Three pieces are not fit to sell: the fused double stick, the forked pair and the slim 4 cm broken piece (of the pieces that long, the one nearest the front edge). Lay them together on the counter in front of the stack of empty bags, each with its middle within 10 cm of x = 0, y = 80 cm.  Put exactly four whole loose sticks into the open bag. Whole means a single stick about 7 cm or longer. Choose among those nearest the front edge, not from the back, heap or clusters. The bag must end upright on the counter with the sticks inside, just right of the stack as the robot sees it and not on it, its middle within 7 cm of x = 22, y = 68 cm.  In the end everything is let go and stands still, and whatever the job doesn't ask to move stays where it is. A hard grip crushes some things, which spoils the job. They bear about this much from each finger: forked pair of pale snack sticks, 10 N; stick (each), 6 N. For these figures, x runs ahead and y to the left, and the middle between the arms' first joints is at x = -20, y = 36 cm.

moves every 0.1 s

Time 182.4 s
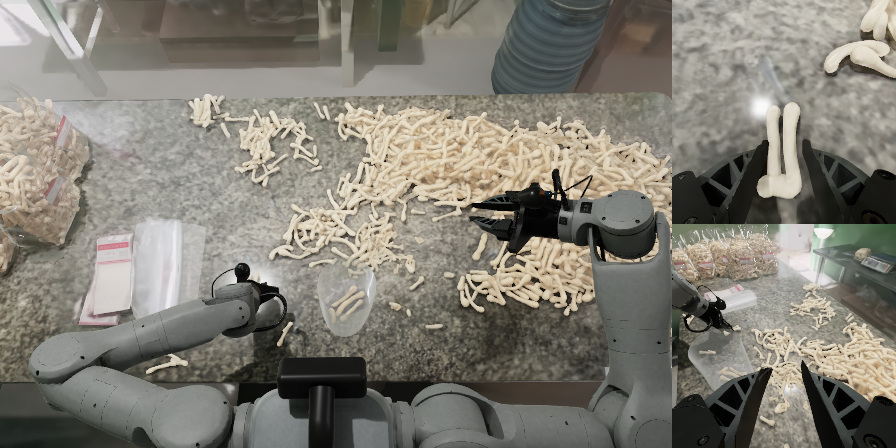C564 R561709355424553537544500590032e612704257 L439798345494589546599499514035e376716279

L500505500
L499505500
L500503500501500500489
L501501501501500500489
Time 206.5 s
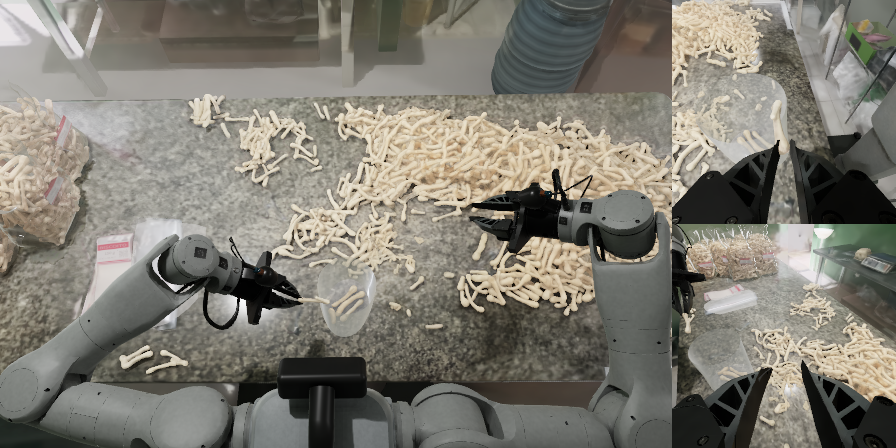C564 R561709355424553537544500590032e612704257 L478742320573568492491499400013e372707271

L512491508502501503500
L511491508502501504500
L512491508502501504500
L512491508502502503500e511506524
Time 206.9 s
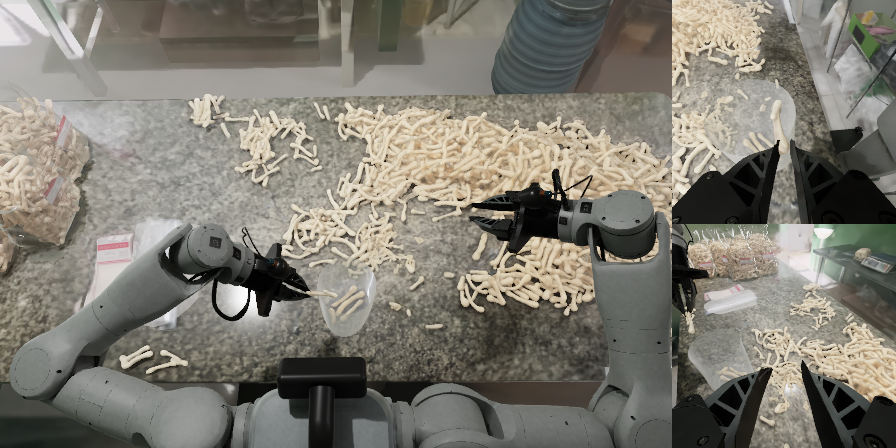C564 R561709355424553537544500590032e612704257 L482739323569572492490499401013e376709280

L511492507502502503500e510504521
L511492508501501503500
L511492508501501503500
L512492508502501503500
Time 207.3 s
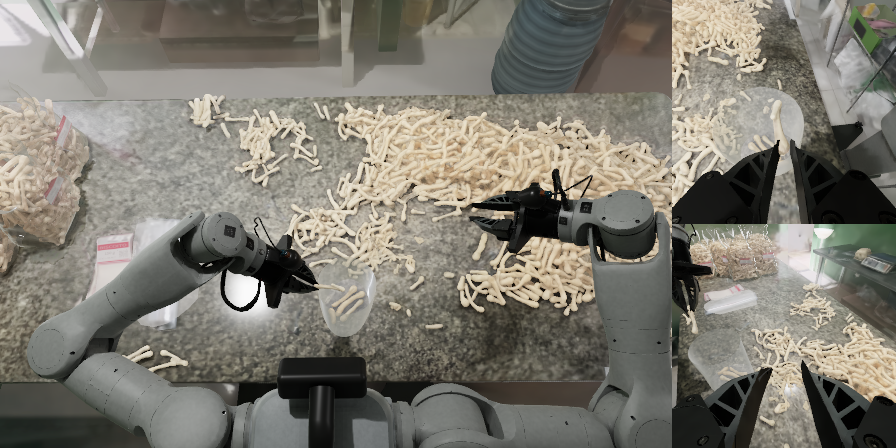C564 R561709355424553537544500590032e612704257 L486736326565575492488499401013e380709289

L511492507502501503500
L510492506501501503500
L508494506501501503500e508486513
L508494506e507485510
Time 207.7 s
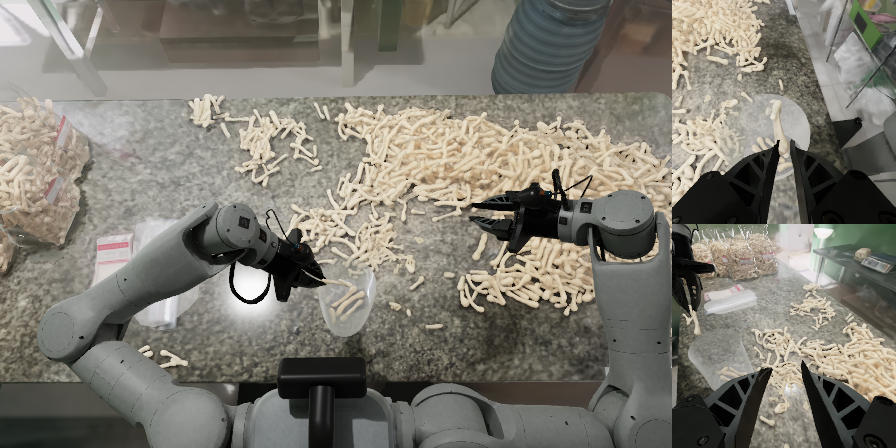C564 R561709355424553537544500590032e612704257 L490734328562578491487499401013e384706295

L507493507502500502500
L506495505501500503500
L506496504
L504497503
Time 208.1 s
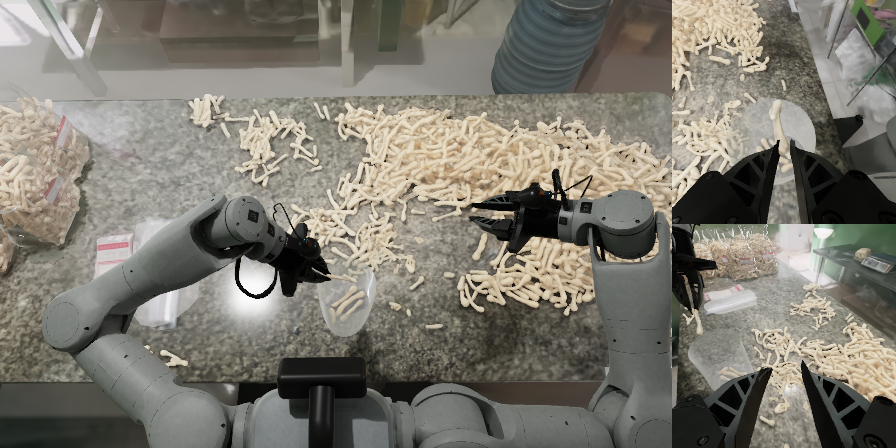C564 R561709355424553537544500590032e612704257 L492733329560579491487499401013e386703299

L503497503501500501500e502486502
L503497504501500502500e502482502
L503495505
L504496504502501501500
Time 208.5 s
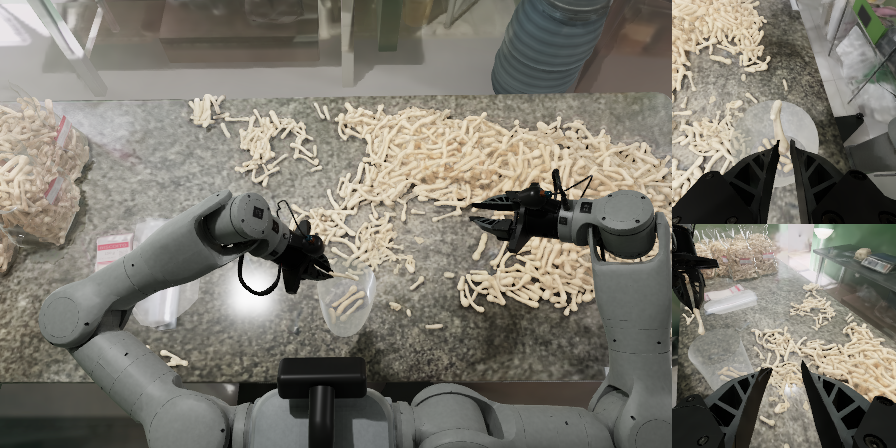C564 R561709355424553537544500590032e612704257 L493732330559581492486500401013e387699300

L503497503
L503497503501500501500
L503498503e503484501
L503498503501500502500e503482501
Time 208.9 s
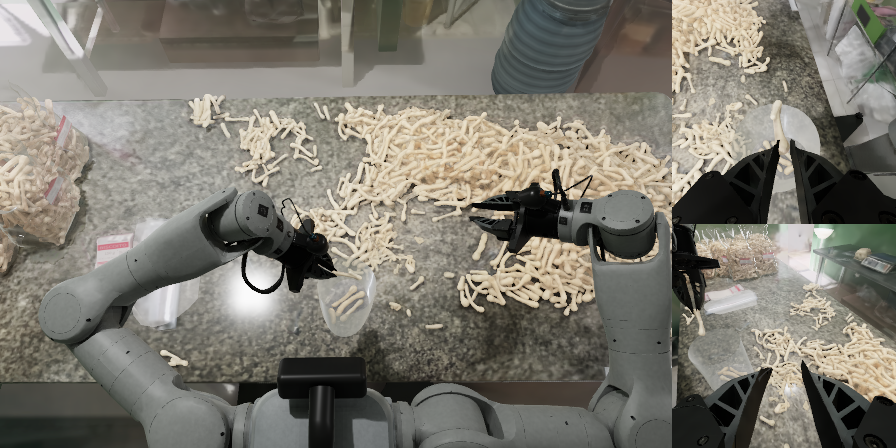C564 R561709355424553537544500590032e612704257 L495731331558581491486499401013e388696301

L501496504
L503496503
L503498503
L503498502500500502500e504485501
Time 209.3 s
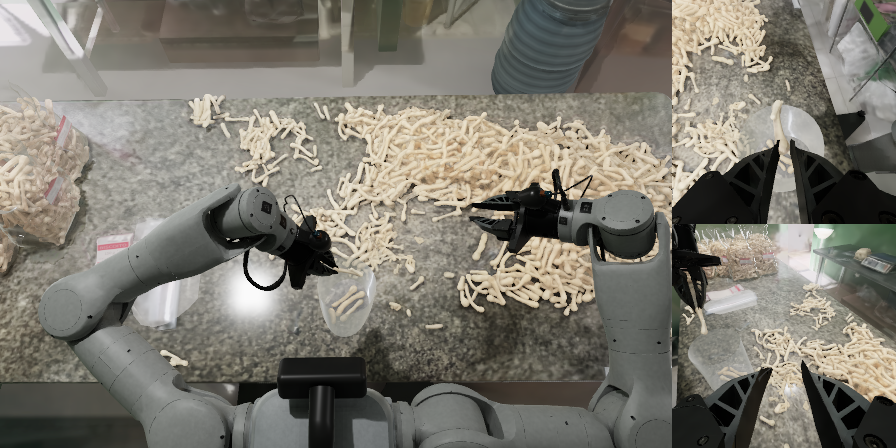C564 R561709355424553537544500590032e612704257 L496730332557582492486500401013e389693302

L503498502e505482501
L503496504
L502497503
L501498501
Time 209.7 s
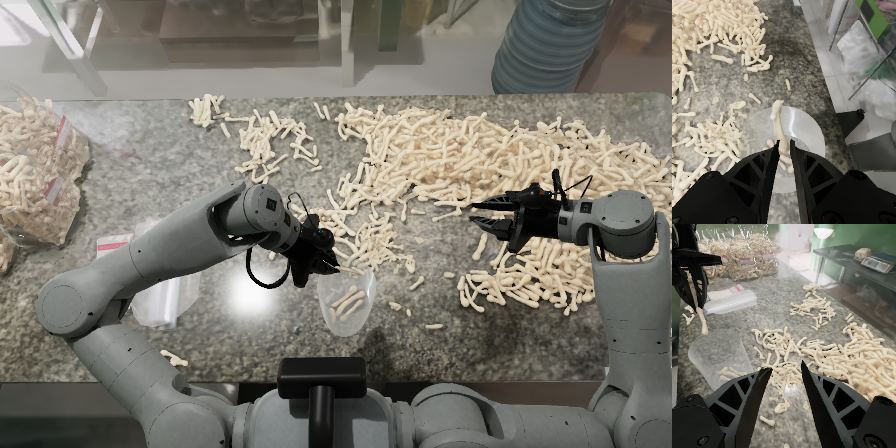C564 R561709355424553537544500590032e612704257 L496730333556583492486500401013e391689302

hold
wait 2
L501506500501501503500
L501512500501502505500
L501515500501503506500
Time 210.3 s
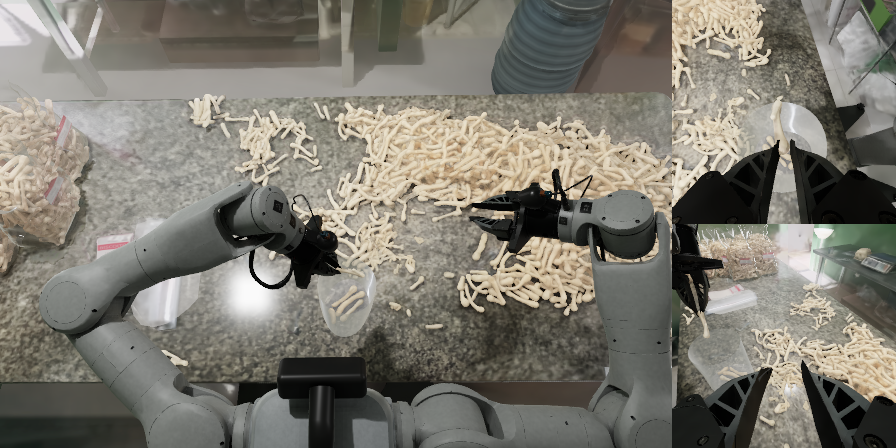C564 R561709355424553537544500590032e612704257 L497733333552585492484500401013e392688304

L501515501502503506500e509487505
L501509500501502504500e506485501
L501508500501501504500
L501511501502501505500
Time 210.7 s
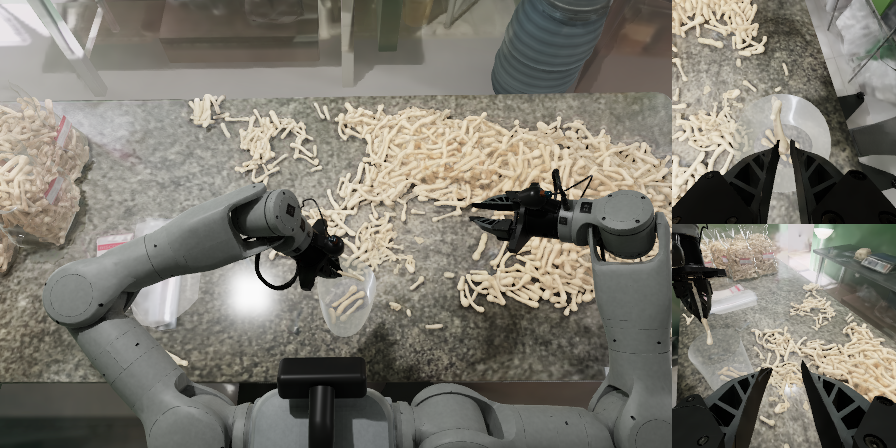C564 R561709355424553537544500590032e612704257 L497737333546589491481500402013e395684305

L501515500502502506500
L502514500502503506500e512487505
L502514500501503506500e513484505
L501510501502502505500
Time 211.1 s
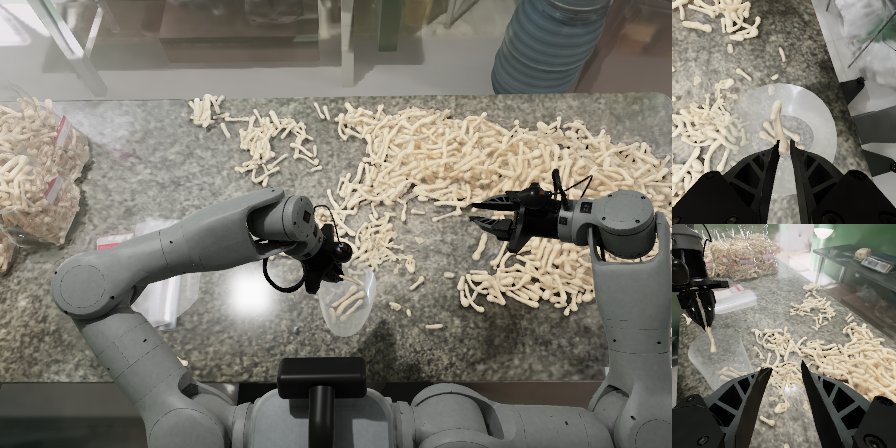C564 R561709355424553537544500590032e612704257 L498743332538592492478500402013e400680307

L501511501502501505500
L501514500502502506500
L501515500502503506500e515487505
L501514501502502506500e515485504
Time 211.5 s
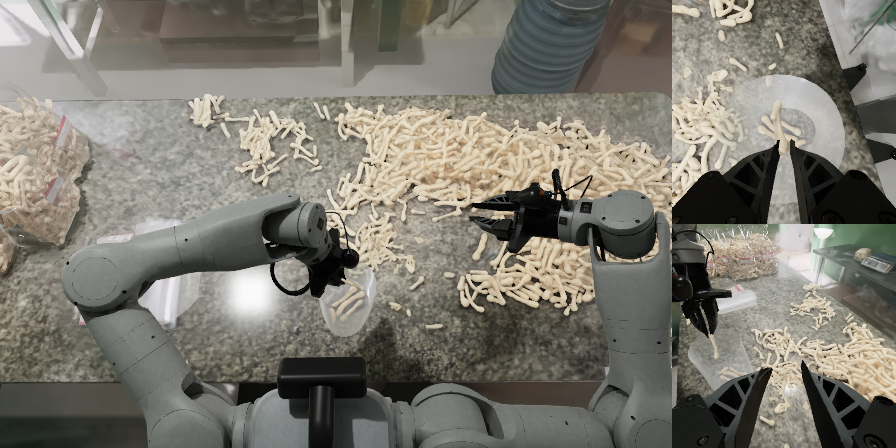C564 R561709355424553537544500590032e612704257 L498749332530595493475500403013e404678310

L501513501502502506500
L501511500501502505500
L500512501501502505500
L500514501502502505500e515489503
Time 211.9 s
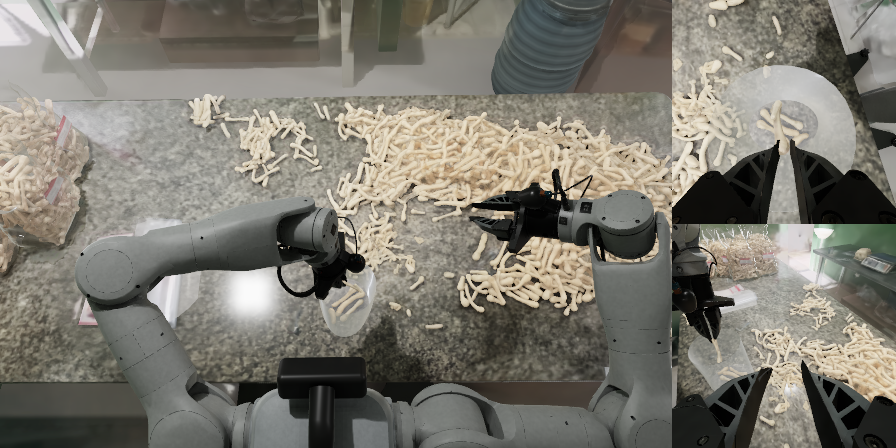C564 R561709355424553537544500590032e612704257 L499754333523597494473500404013e410675312

L501515500502502505500e516487502
L500514500502502505500
L501514500502502505500
L501515500502501505500
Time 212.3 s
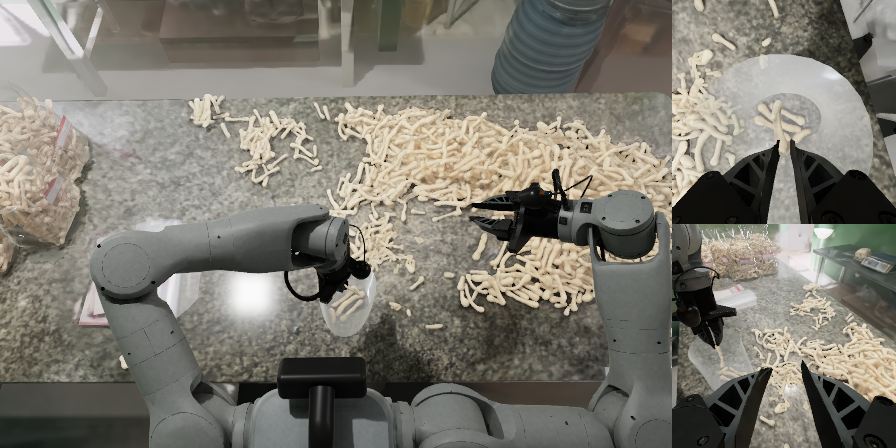C564 R561709355424553537544500590032e612704257 L499760333516599496470501404013e416672313

L501512499501501504500e516490502
L501512499501501504500e517488500
L500512502502501504500
L500513500501501504500
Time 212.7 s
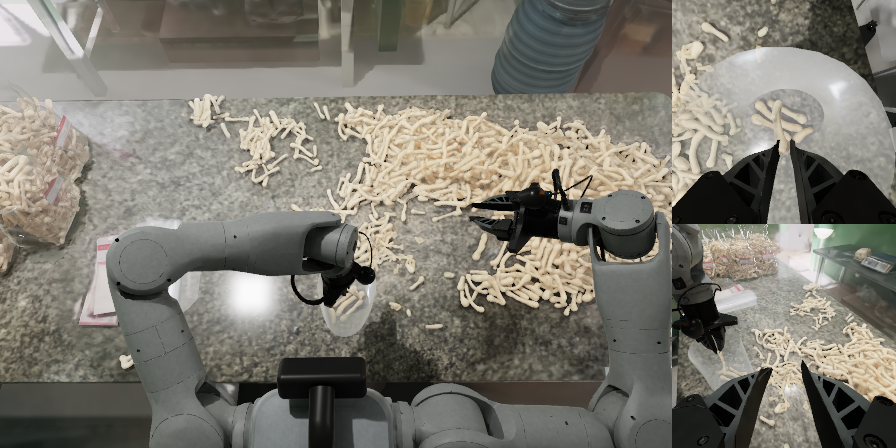C564 R561709355424553537544500590032e612704257 L499765332511599497469501405013e421670314

L500513500501501503500
L500512500501501503500e515492500
L499511500501501503500e516489498
L499507502502501503500
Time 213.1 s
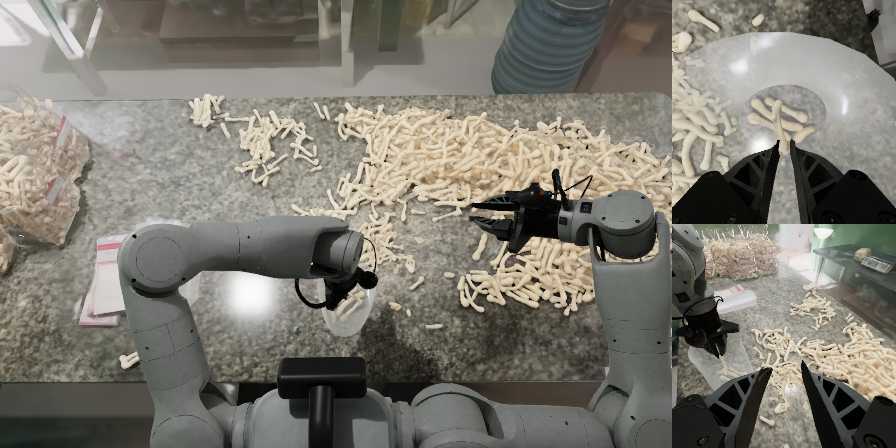C564 R561709355424553537544500590032e612704257 L499769332507600498468500405013e427668315

L500507501
L501507500500500502500
L500507499500501502500e514492498
L500505499e513489496
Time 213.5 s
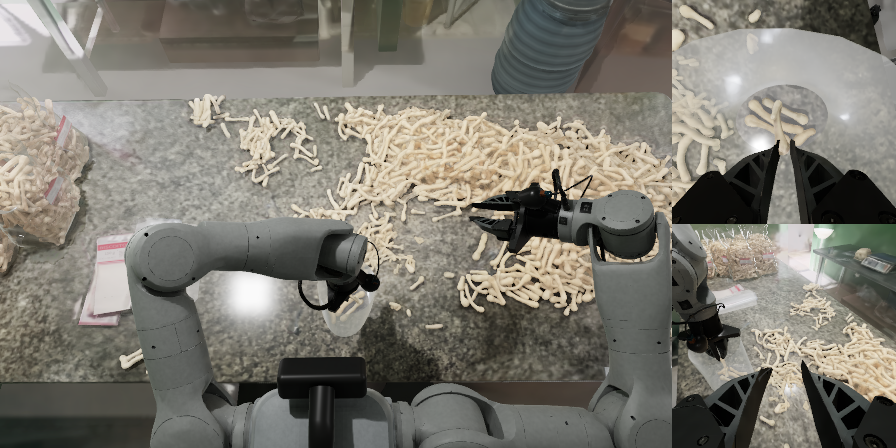C564 R561709355424553537544500590032e612704257 L500772332505600498467500406013e430667315

L498503502502500502500
L500504500
L500505499500501502500
L500505499e511494498
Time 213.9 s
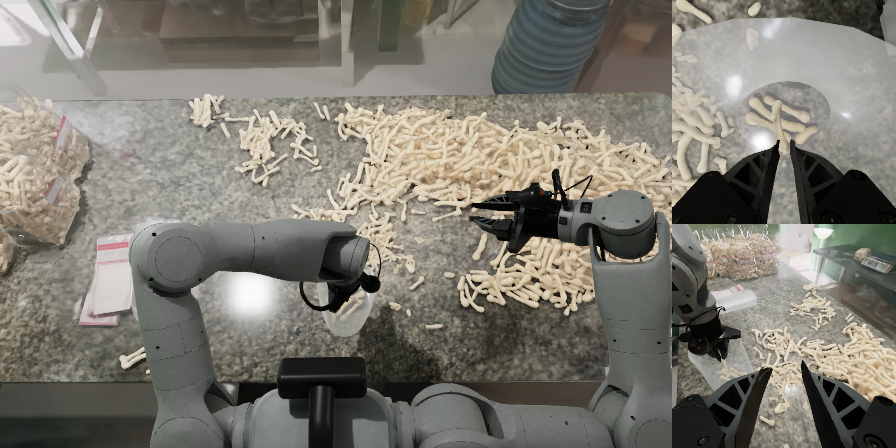C564 R561709355424553537544500590032e612704257 L500774332503600499467500406013e433666314

L500505500e511492496
L499503502
L499503501501500501500
L500504500
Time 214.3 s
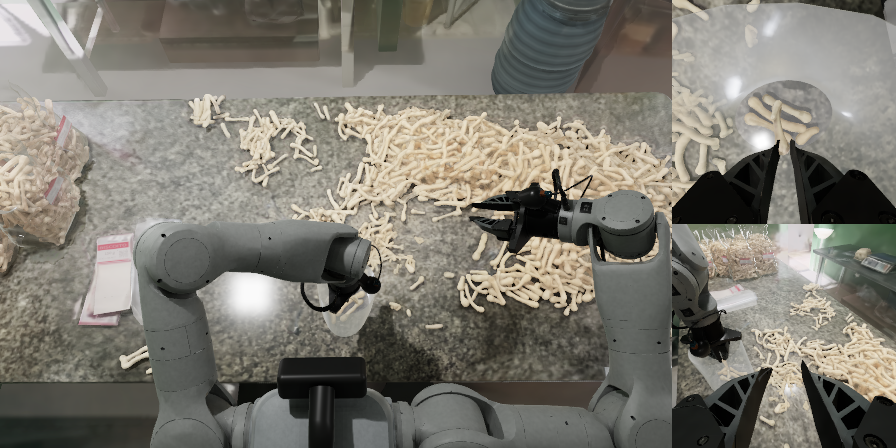C564 R561709355424553537544500590032e612704257 L500775333502600500467501406013e436664314

L500504499500500502500e510496498
L500505499e512495497
L500504502502501501500
L500504501
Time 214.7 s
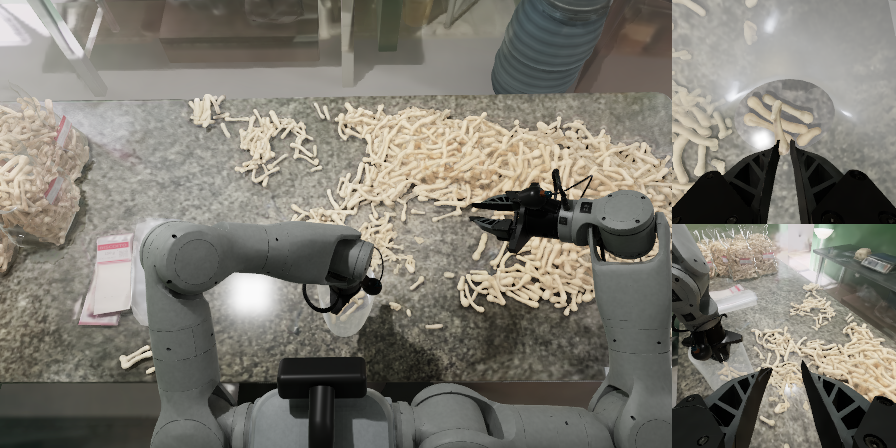C564 R561709355424553537544500590032e612704257 L500777333501600501466501406013e439663313

L500503499
L499502498499500501521
L499502499500500501521e506497498
L500501500500500501511e505497498
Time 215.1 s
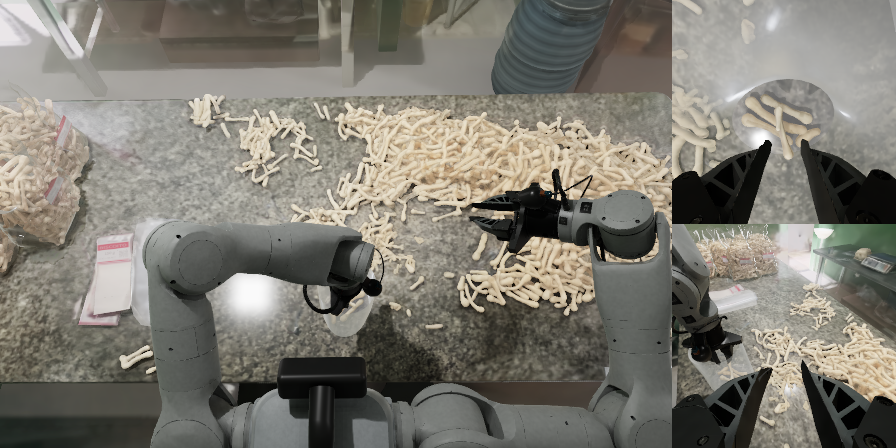C564 R561709355424553537544500590032e612704257 L500777332500600500467500406032e440663313

hold
hold
hold
hold
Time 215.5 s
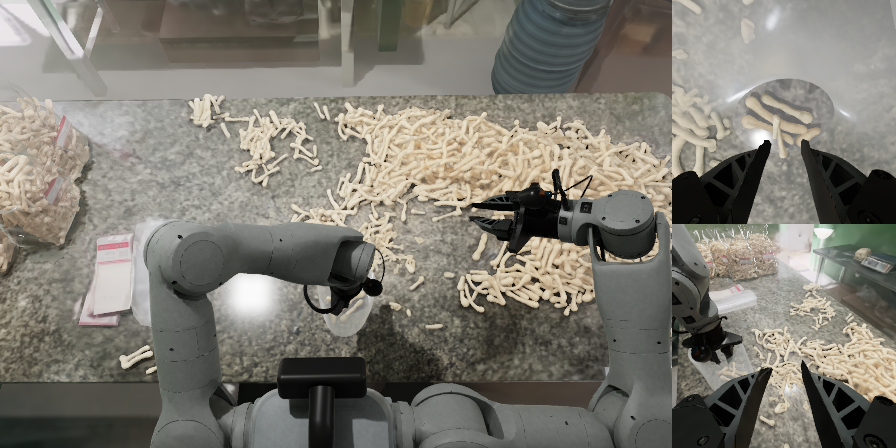C564 R561709355424553537544500590032e612704257 L500777332500600500466500406032e440662313

hold
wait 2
L500488500499500498500
L500476499499500497500
L501461502500500495500
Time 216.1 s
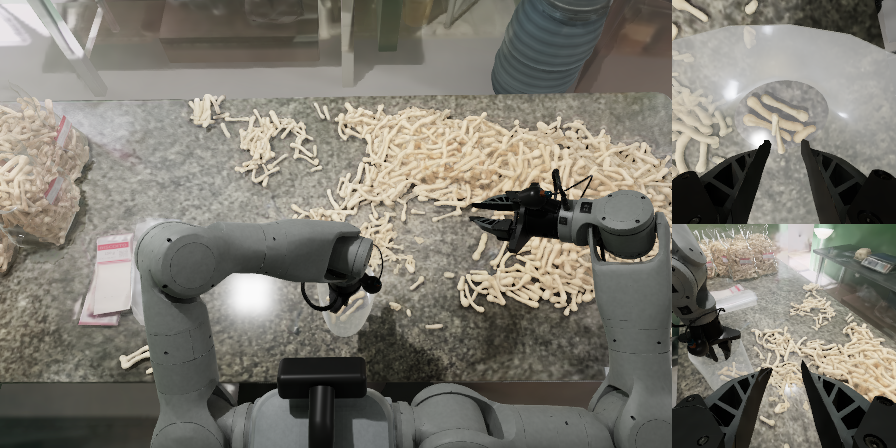C564 R561709355424553537544500590032e612704257 L500771332502600498466499406032e437659311

L501453501499500493500
L502449507499499492500
L502449510499499493500
L503468514500498495500e483499496
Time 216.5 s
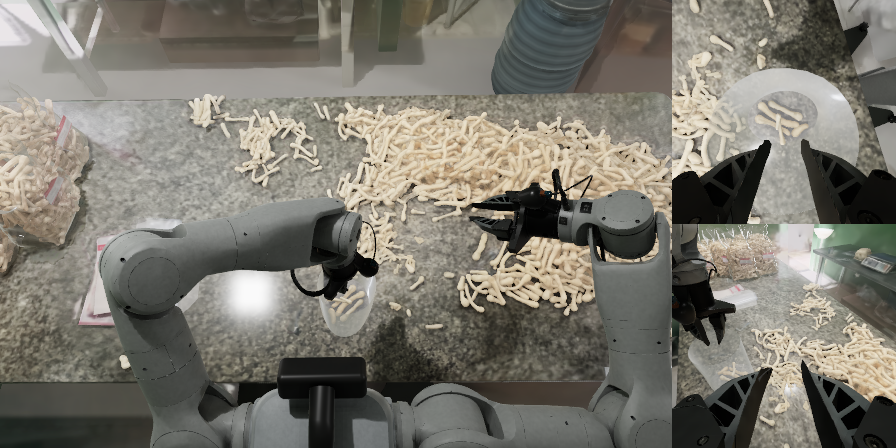C564 R561709355424553537544500590032e612704257 L500752334511599496467500406032e430653304

L504487516501497496500e490507505
L504498511498497497500
L503498510
L503499510500499498500
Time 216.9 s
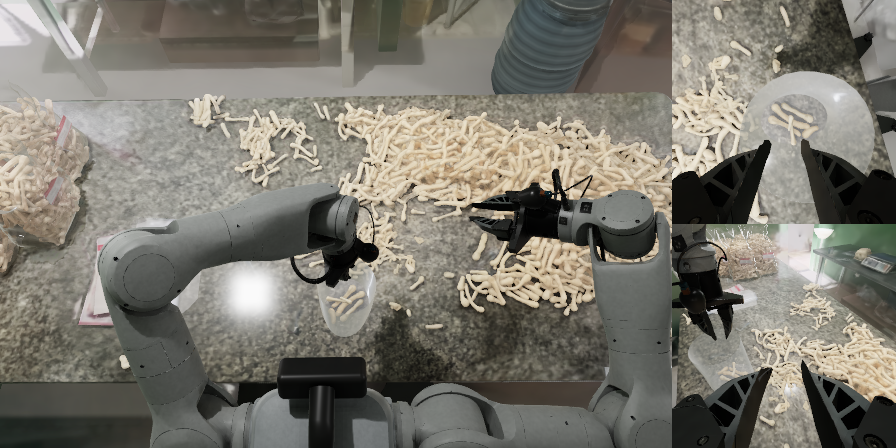C564 R561709355424553537544500590032e612704257 L502750339515599495470500404032e428655306

L502500509500498498500
L501500509
L502499508
L502499506499499499500
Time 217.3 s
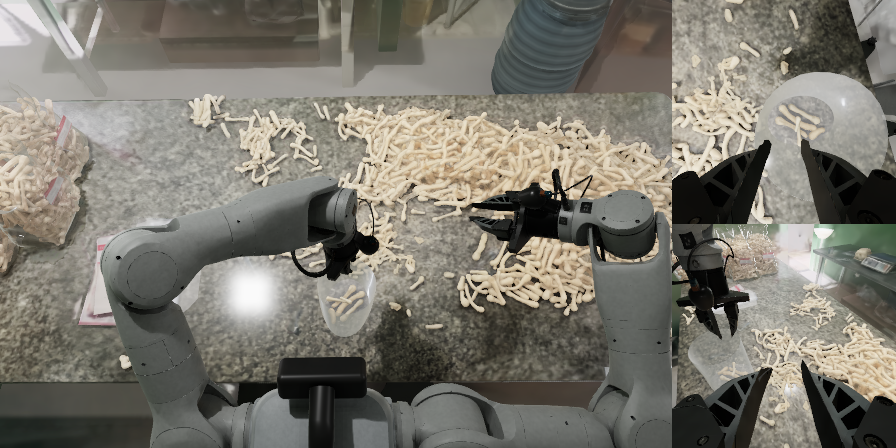C564 R561709355424553537544500590032e612704257 L503749342517598496472500404032e428656306

L501500505
L500501503
L501501503500499500500
L501500504
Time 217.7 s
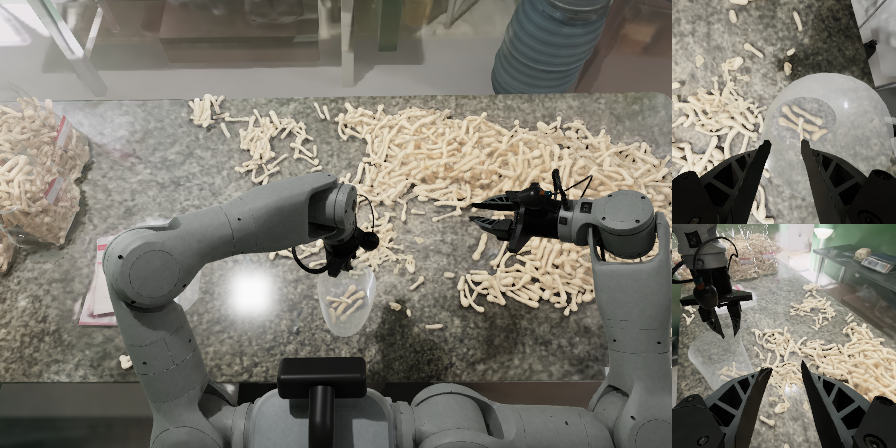C564 R561709355424553537544500590032e612704257 L503749344518598495474500404032e428657307

L501500504500499499500
L501501504e497505504
L501501504
L501500503499499499500
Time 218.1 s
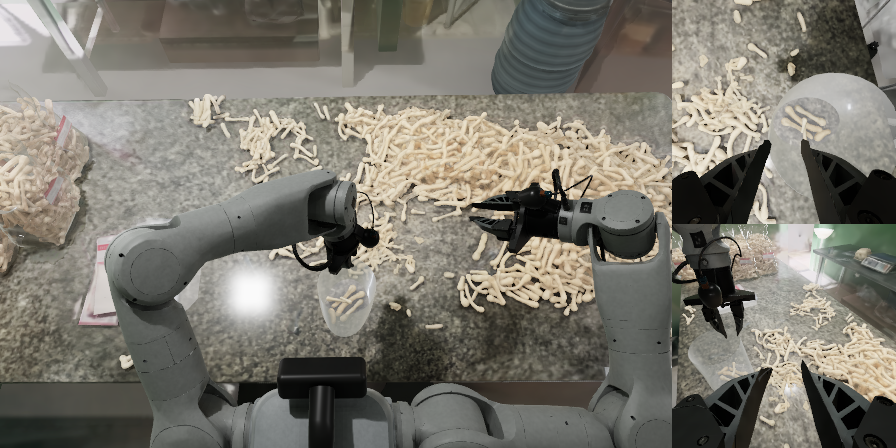C564 R561709355424553537544500590032e612704257 L503749345518598495474500403032e428658308

L501499504
L501499504
L501500504500499499500
L501501503
